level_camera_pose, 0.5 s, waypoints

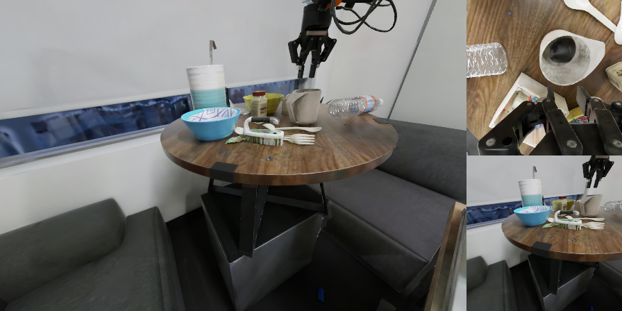R 232 21 558, -3 100 8, -99 -1 -13, 35. Camera 168, -3 47 88, 100 7 0
R558505390497600508401499487035

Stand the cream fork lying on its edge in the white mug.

R543508344486598511429498429036
